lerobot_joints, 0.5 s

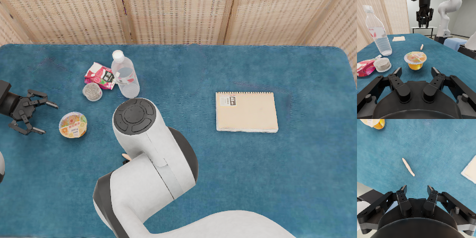R joints 32 6 8 -132 -1 138 -40, 400 81 153, -1 0 -100, 58 -81 0, 61. L joints 29 63 17 -69 -51 67 109, 519 455 58, -15 -92 -36, -99 16 0, 85. Camera 256 -5 858, 37 4 -93, 12 -99 0
{"right_j1.pos": 32.1, "right_j2.pos": 6.5, "right_j3.pos": 7.6, "right_j4.pos": -132.1, "right_j5.pos": -0.9, "right_j6.pos": 138.1, "right_j7.pos": -40.2, "right_grip.pos": 72, "left_j1.pos": 28.5, "left_j2.pos": 63.0, "left_j3.pos": 16.8, "left_j4.pos": -69.1, "left_j5.pos": -51.4, "left_j6.pos": 67.5, "left_j7.pos": 109.1, "left_grip.pos": 100}

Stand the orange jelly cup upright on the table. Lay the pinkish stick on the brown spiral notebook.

{"right_j1.pos": 32.6, "right_j2.pos": 19.4, "right_j3.pos": 10.5, "right_j4.pos": -122.3, "right_j5.pos": -5.6, "right_j6.pos": 140.9, "right_j7.pos": -57.6, "right_grip.pos": 65, "left_j1.pos": 29.1, "left_j2.pos": 64.3, "left_j3.pos": 16.4, "left_j4.pos": -67.5, "left_j5.pos": -51.9, "left_j6.pos": 66.3, "left_j7.pos": 108.5, "left_grip.pos": 100}
